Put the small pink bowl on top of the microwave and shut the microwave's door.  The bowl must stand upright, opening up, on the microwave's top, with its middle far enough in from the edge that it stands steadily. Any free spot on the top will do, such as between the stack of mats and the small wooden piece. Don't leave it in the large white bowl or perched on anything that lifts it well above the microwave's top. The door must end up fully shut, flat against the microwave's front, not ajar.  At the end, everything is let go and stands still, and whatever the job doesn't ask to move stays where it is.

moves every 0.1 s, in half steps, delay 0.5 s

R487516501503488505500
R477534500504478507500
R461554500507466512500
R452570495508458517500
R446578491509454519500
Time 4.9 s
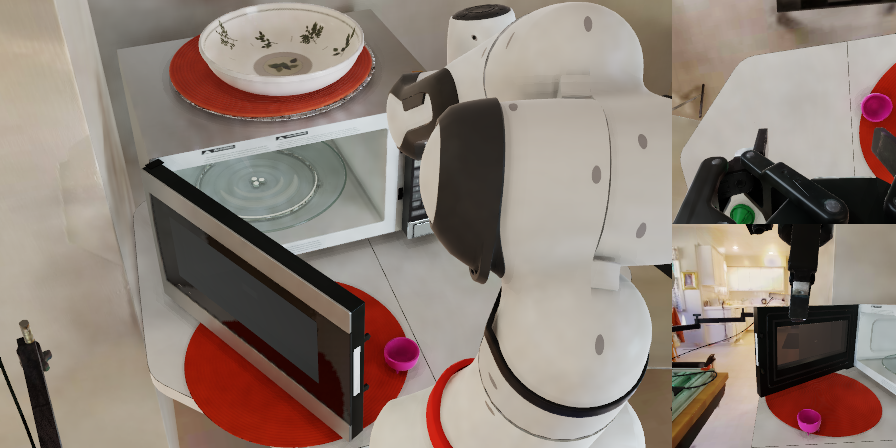C540 R553691463516599494402515487088e538582355

R446578491509452519500
R446578491509452519500
R446576491509452519500
R446578493509452519500
R448578494509452519500
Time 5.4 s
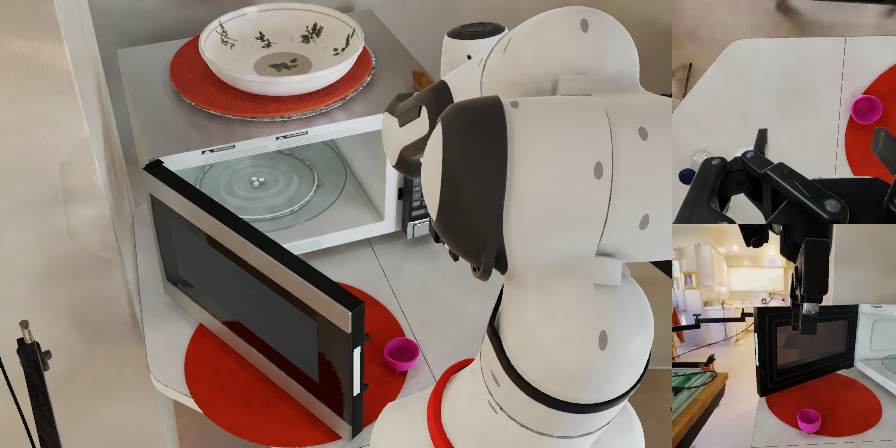C540 R549697465513599500405512471088e539582356

R450580494511452520500
R452580495511452520500
R453584497510452517500
R455584498510452517500
R462584502511456513500
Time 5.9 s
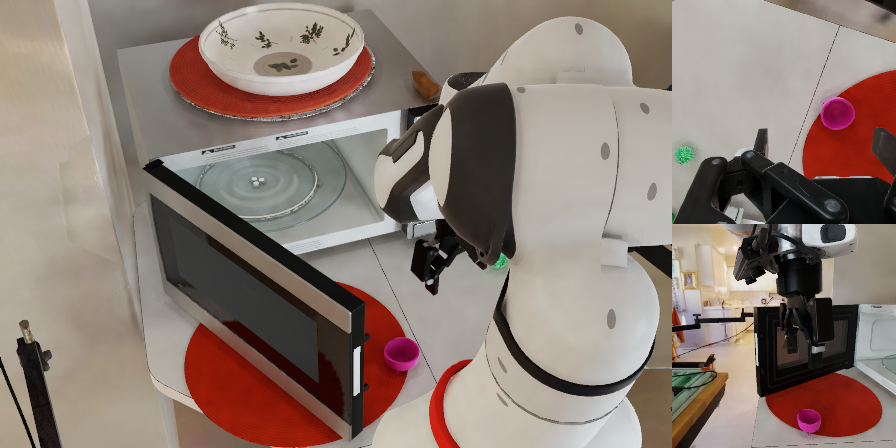C540 R539711464501600507417505445088e540582360

R472576503509462511500
R482566505509468507500
R491548510507476504500
R496538515506480502500
R498530514506484502500
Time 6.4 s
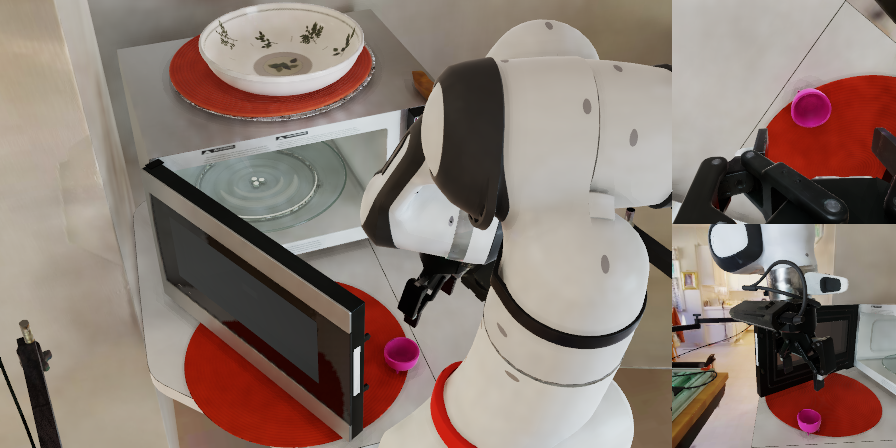C540 R529725464485598510437499423088e539583371

R496526513506486502500
R495524509506488502500
R493522509503490503500
R492520506503490503500
R492520506503490503500
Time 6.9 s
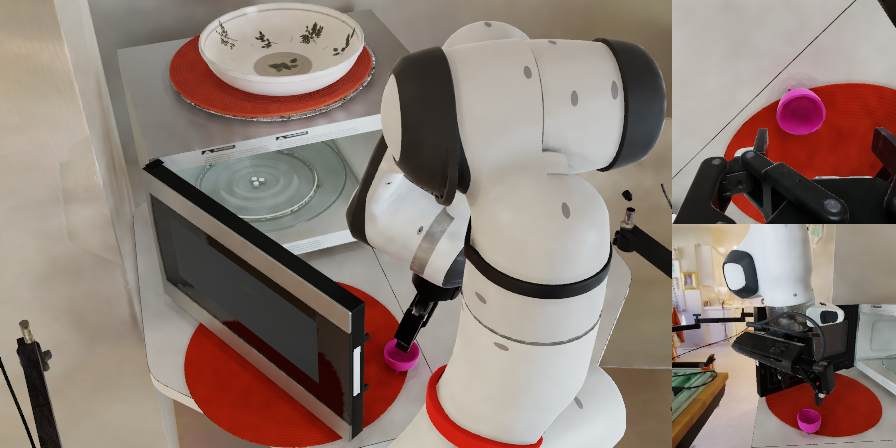C540 R525736463478597510451498413088e533586383

R492516506503492503500
R495512505503494503500
R496506505
R499502504
hold
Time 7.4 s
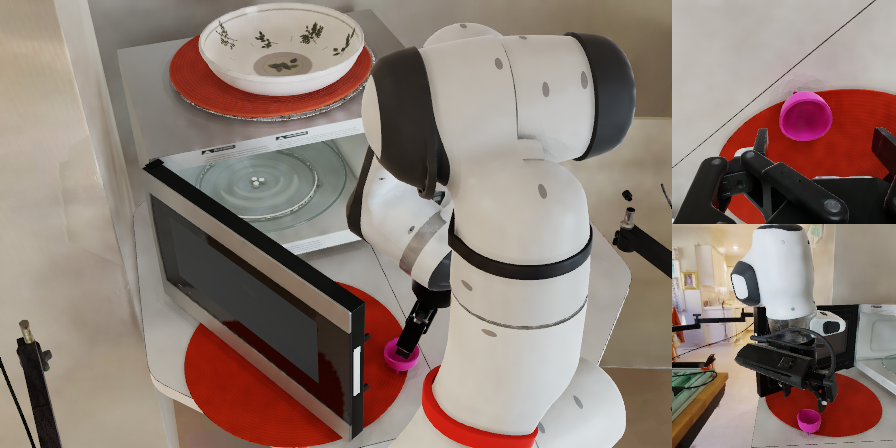C540 R525741464477597511457499410088e529588389

hold
hold
hold
hold
hold
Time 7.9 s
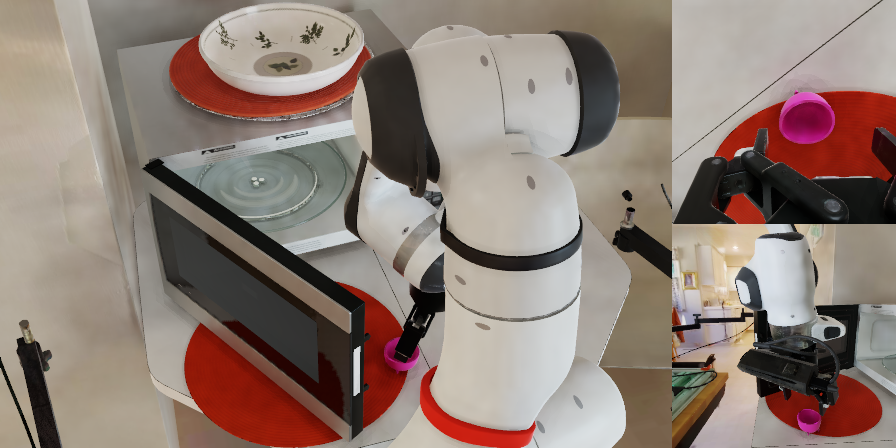C540 R524743465476597511459500409088e528589391

hold
hold
hold
R493516502
R488536507
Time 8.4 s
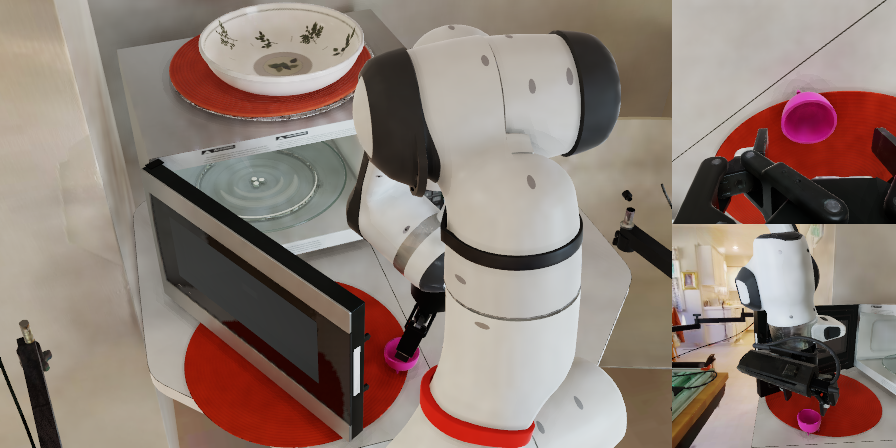C540 R524743465476596511460501409088e528589392

R490534506
R493546509
R495548511
R497546512
R499538510
R502534509
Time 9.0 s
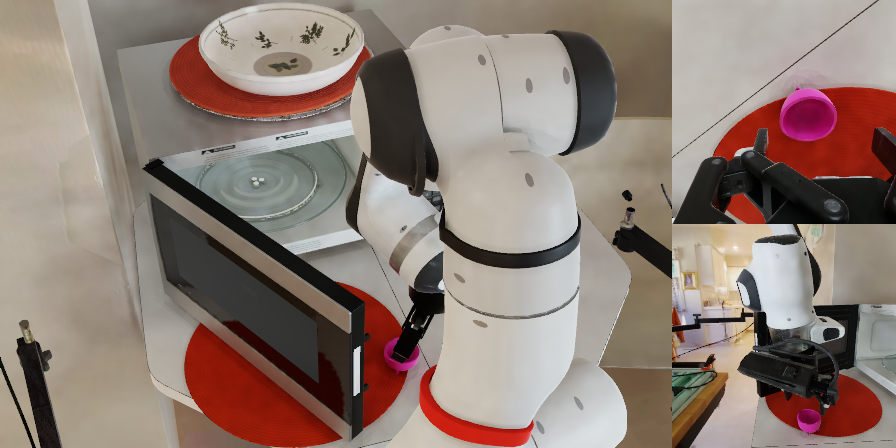C540 R522744465474596512459501409088e527589393

R502528509
R502522507
R502522507
R502522507
R503522505
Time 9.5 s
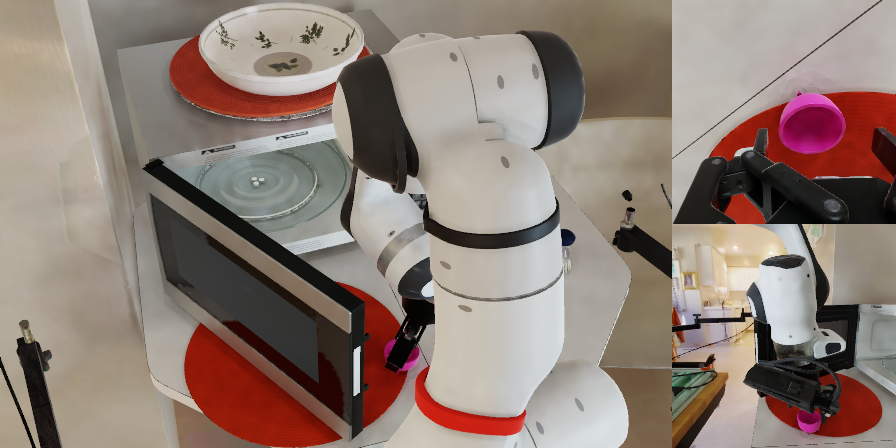C540 R520750466474596511460500408088e523593399

R505520504
R505518504
R506514502
R506512502
R508510500499500496460
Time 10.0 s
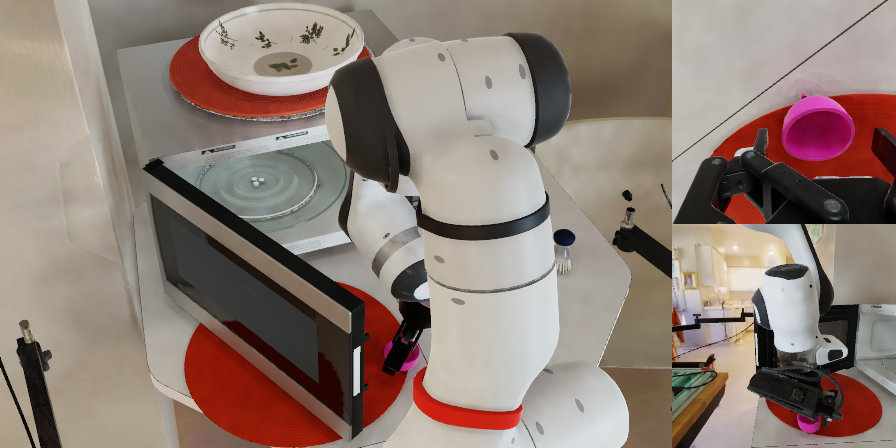C540 R519754468473596511460500408088e522596403

R508508500499500496460
R508508500499500496460
R508506500499500496460
R508506500499500496460
R508504500499500496460
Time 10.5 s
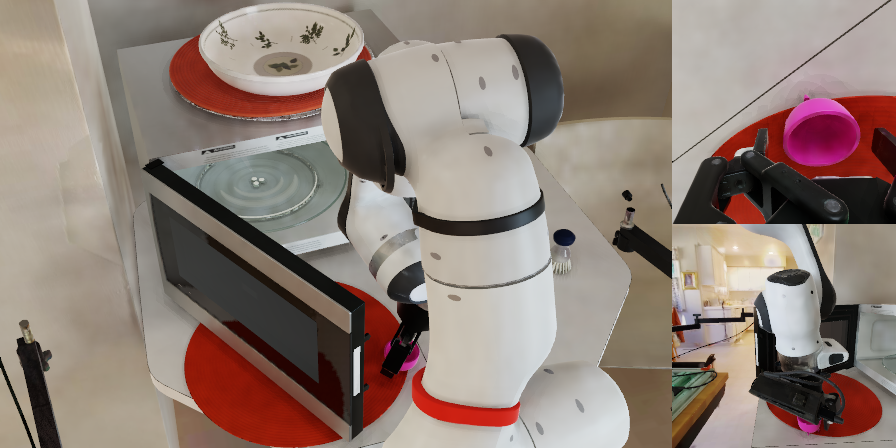C540 R519755468473596511460499408087e521597405

R508504500499500496460
R509504498499500496460
R507504498
R505504497
R503504497
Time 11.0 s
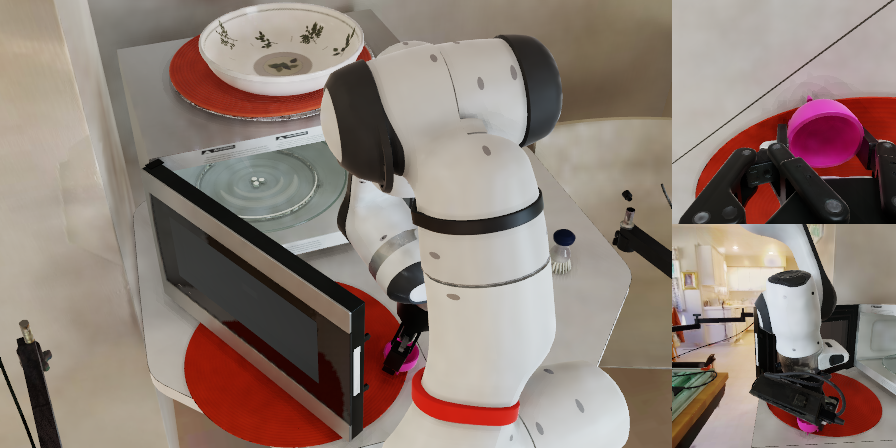C540 R519756468474596511460499408058e520597405

R501504496
R501504496
R501504496
R501504496
R501504496
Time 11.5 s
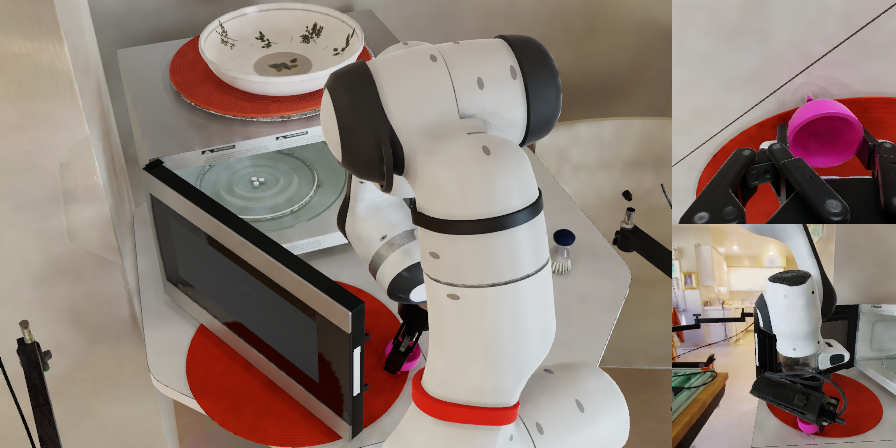C540 R520756469475596511460500408058e520597405

R501504496
R501504496
R501504496
R501464498
R500424500
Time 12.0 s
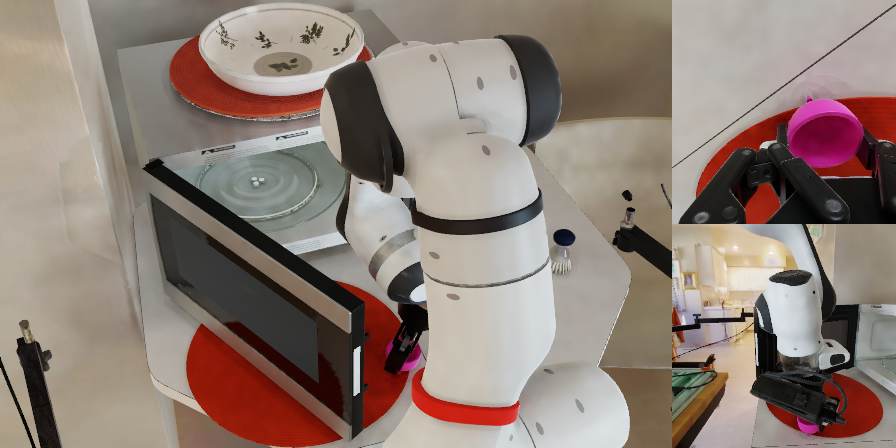C540 R520756469475596511460500408058e521597405

R501378513501506502490
R494338523505510505490
R484358514506510510490
R480354519505512514490
R480356526500514515490
R488348544498518514490
R489340561498522514490
R493336571498522514490
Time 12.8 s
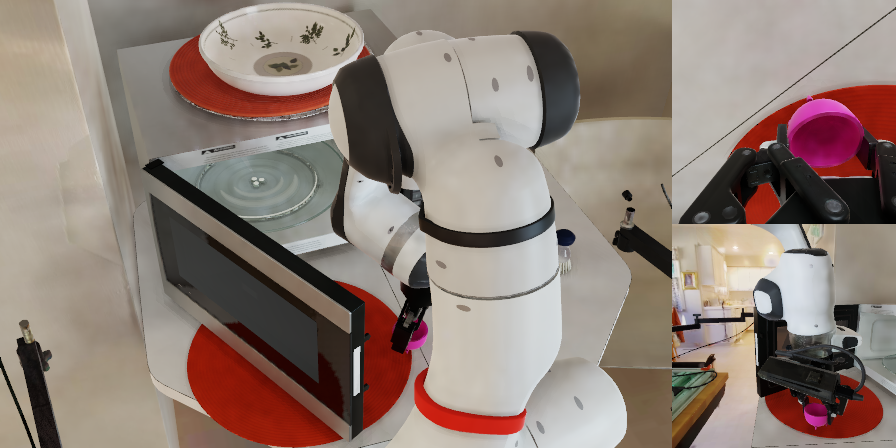C540 R523745474482598511458502409058e523593398

R496338576499522512490
R502342575497522510490
R506346576496524507490
R508346577496522507490
R510348577496522507490
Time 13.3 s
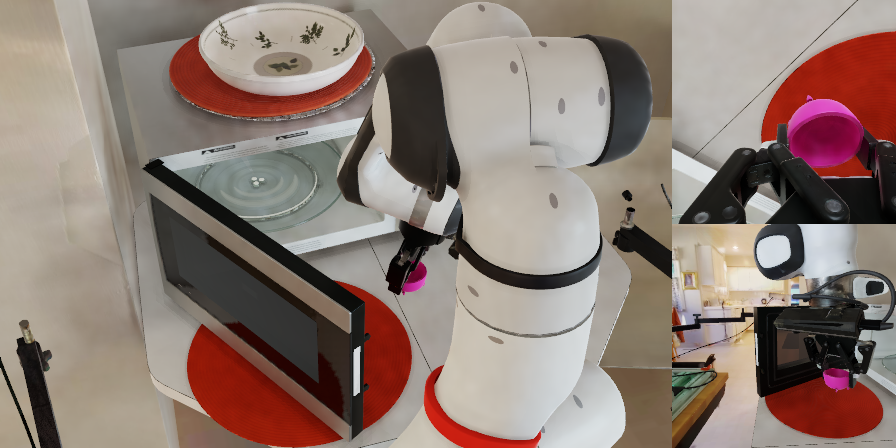C540 R522722485481597515449503414058e532586385

R511352582496522507490
R511358588495522505490
R507386589493516502490
R505412588493512502490
R503434586494510500490
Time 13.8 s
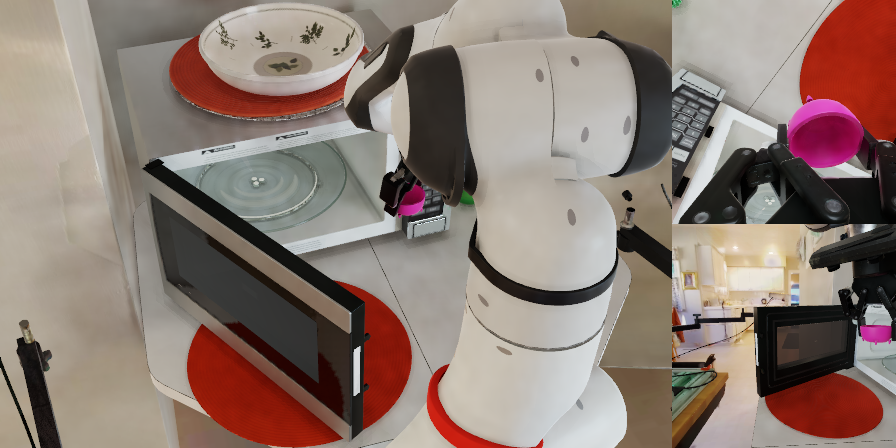C540 R522697502481596520436503423058e535585382

R501454565493508502490
R496462567493506504490
R492464575494504507490
R487462586496504507490
R487466569495502509490
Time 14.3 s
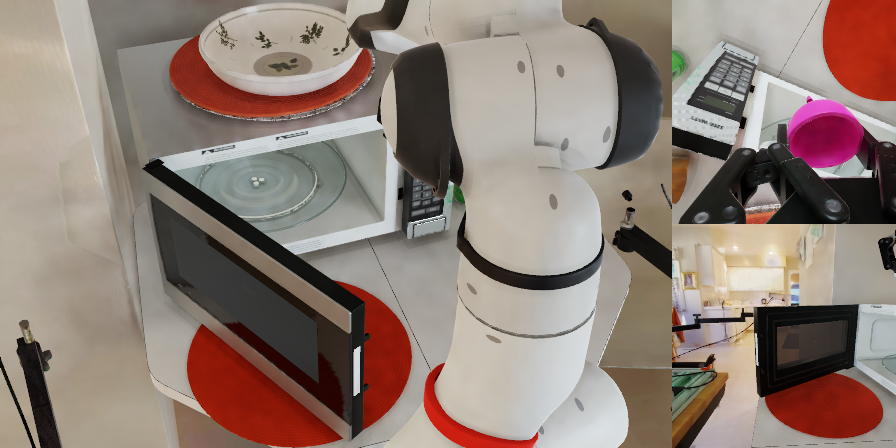C540 R523675519482596523427503432058e533587387

R482476574495500509490
R479482575495498509490
R478484579495498509490
R478484573495498509490
R479484563495498509490
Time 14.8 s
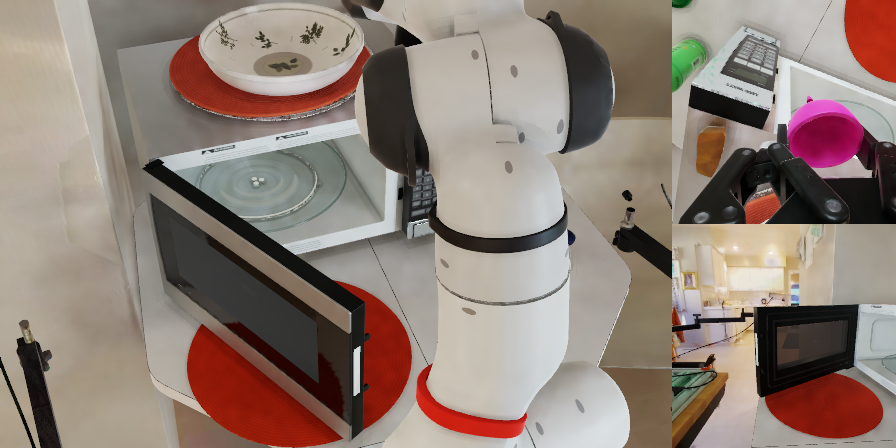C540 R523672533486596523424504435058e528592399

R480482550495496509490
R481478540497496510490
R483476531497496512490
R483474522497496512490
R483472516497496512490
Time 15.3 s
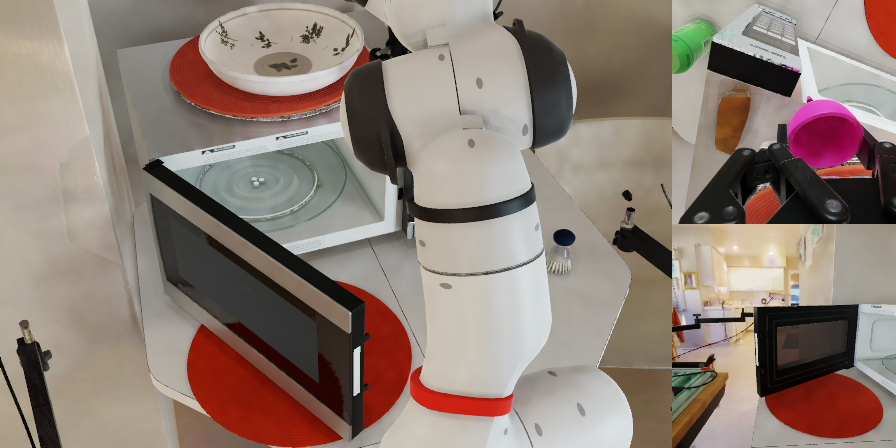C540 R522673547487597523423504436058e525601412

R482472512497496512490
R483472510497496512490
R483474510497496512490
R484474504497496512490
R484474498497496512490
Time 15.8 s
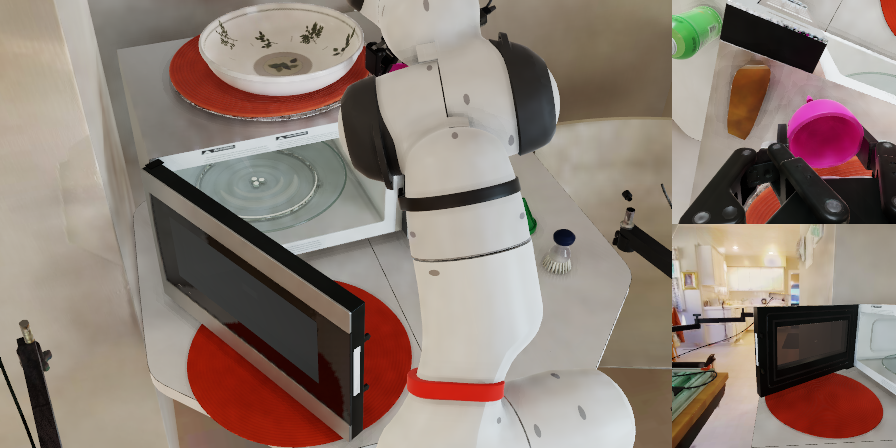C540 R521675555487597522423505436058e524609420

R485472494497496512490
R484470489497496512490
R485470488495496511490
R485470486495496511490
R489474487497496510490
